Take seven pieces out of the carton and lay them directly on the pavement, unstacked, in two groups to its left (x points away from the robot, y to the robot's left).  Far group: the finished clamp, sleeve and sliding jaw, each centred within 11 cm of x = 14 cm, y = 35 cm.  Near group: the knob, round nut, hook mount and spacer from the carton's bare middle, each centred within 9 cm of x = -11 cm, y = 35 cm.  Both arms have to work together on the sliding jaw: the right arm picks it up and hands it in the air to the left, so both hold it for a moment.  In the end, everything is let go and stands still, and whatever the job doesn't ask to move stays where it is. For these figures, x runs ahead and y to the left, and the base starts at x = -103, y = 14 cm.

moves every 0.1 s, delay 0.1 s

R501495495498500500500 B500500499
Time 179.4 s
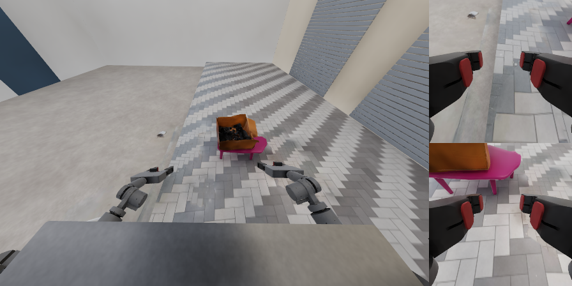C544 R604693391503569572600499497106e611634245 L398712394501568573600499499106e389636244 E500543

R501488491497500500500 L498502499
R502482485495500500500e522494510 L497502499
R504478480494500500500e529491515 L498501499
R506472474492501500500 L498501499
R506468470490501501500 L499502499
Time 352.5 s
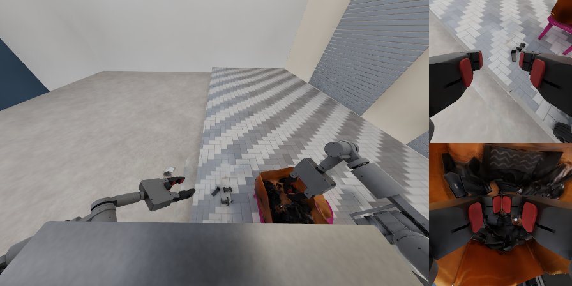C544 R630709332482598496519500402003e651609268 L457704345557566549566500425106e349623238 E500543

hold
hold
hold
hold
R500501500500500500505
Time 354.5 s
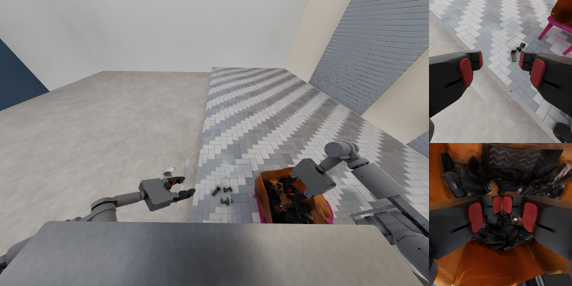C544 R630709332482598496519500402003e651609268 L457704345557566549566500425106e349623238 E500543

R500500501500500500505
R500500501500500500505
hold
hold
hold
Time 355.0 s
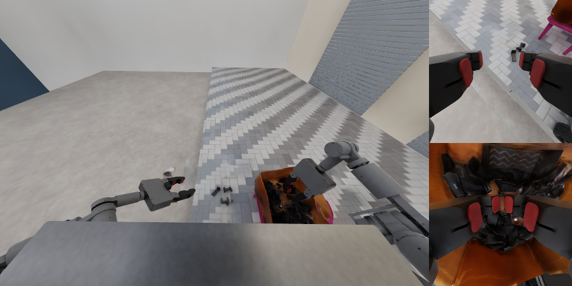C544 R630709332482598496519500402004e651609268 L457704345557566549566500425106e349623238 E500543

hold
R500500500500500500505
R501500500500500500505
hold
hold
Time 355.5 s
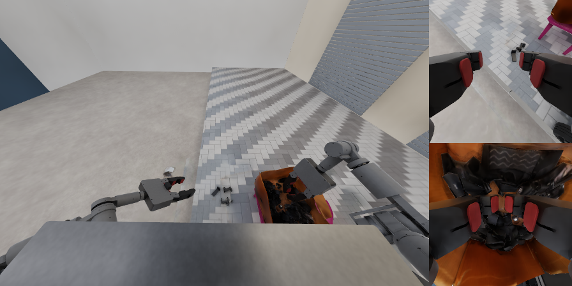C544 R630709332482598496519500402008e651609268 L457704345557566549566500425106e349623238 E500543

hold
R499500500500500500505
R499500500500500500505
hold
hold
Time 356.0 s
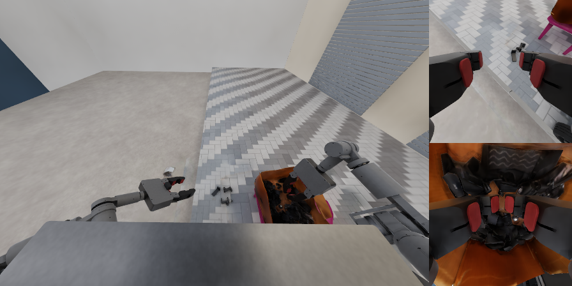C544 R630709332482598496519500402006e651609268 L457704345557566549566500425106e349623238 E500543

hold
R500500500500500500505
R500500500500500500505
hold
hold
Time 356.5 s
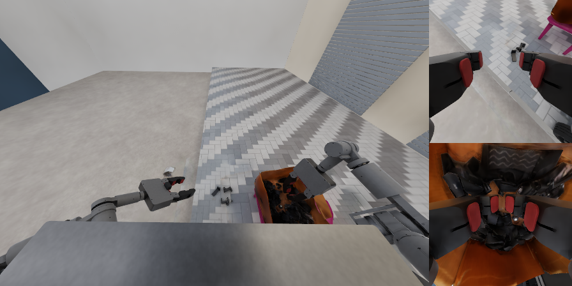C544 R630709332482598496519500402008e651609268 L457704345557566549566500425106e349623238 E500543

hold
hold
R500500500500500500505
R501500500500500500505
hold
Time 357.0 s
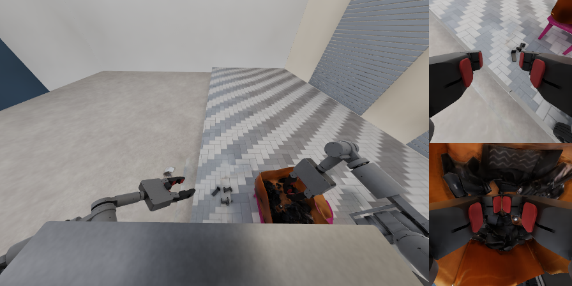C544 R630709332482598496519500402006e651609268 L457704345557566549566500425106e349623238 E500543

hold
R499504501
R499507501
R499508501
R499508500
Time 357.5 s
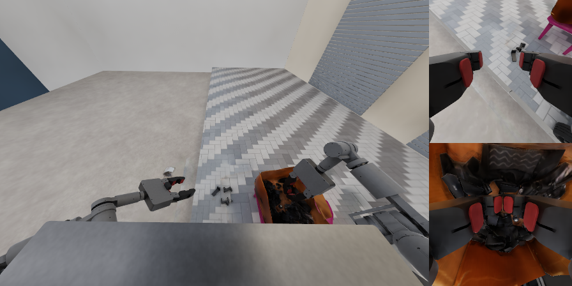C544 R630710332482598496519500402003e651609268 L457704345557566549566500425106e349623238 E500543

R500506499500499500505
R501508497
R500500500500500500500
R500500500500500500505
R502495498
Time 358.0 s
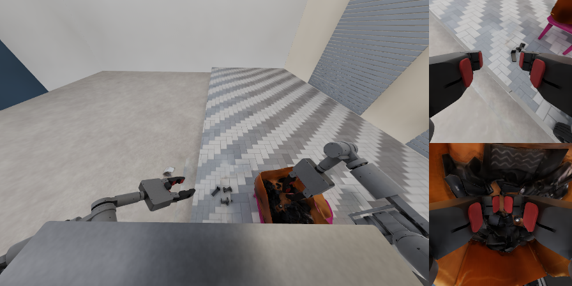C544 R629710333482598497519501402007e651610268 L457704345557566549566500425106e349623238 E500543

R501494499
R501493499500500500505
R500495500500500500505
R500498499500500500505
R500500500500500500505
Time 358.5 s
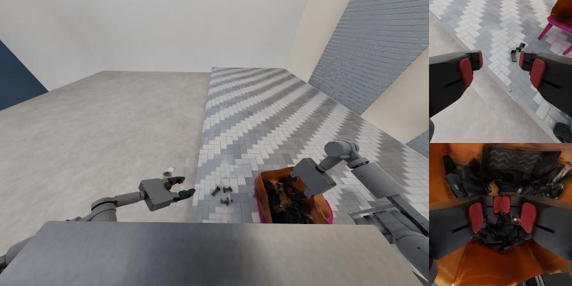C544 R630709332482598496519500402003e651609268 L457704345557566549566500425106e349623238 E500543

R500500500
hold
hold
hold
R500500500500500500505
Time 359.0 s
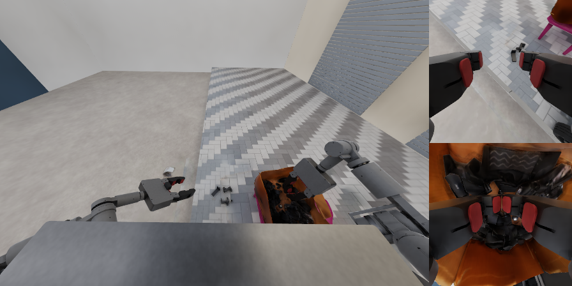C544 R630708332482598497520500402003e651609268 L457704345557566549566500425106e349623238 E500543

R500500500500500500505
R500500500500500500505
hold
hold
hold
